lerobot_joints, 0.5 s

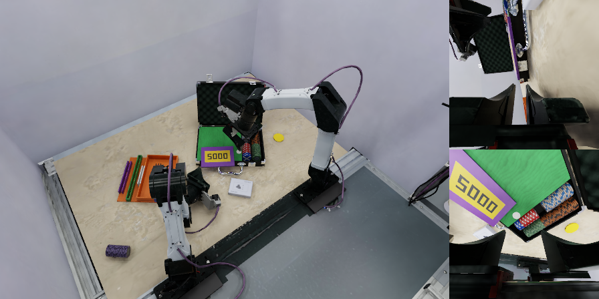R joints 25 97 72 -50 3 10, 300 -167 99, 25 6 -97, 25 -97 0, 85. L joints -27 120 19 83 39 102, 307 59 44, 37 -90 -24, -9 22 -97, 22. Camera -248 336 980, 50 -36 -78, -58 -82 1
{"right_j1.pos": 25.5, "right_j2.pos": 97.0, "right_j3.pos": 72.0, "right_j4.pos": -49.9, "right_j5.pos": 2.8, "right_j6.pos": 10.1, "right_grip.pos": 100, "left_j1.pos": -27.3, "left_j2.pos": 119.7, "left_j3.pos": 19.5, "left_j4.pos": 82.6, "left_j5.pos": 39.2, "left_j6.pos": 101.7, "left_grip.pos": 26}

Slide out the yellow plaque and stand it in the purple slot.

{"right_j1.pos": 25.5, "right_j2.pos": 97.0, "right_j3.pos": 72.0, "right_j4.pos": -49.9, "right_j5.pos": 2.8, "right_j6.pos": 10.1, "right_grip.pos": 100, "left_j1.pos": -31.9, "left_j2.pos": 121.8, "left_j3.pos": 25.9, "left_j4.pos": 79.0, "left_j5.pos": 37.1, "left_j6.pos": 100.9, "left_grip.pos": 26}
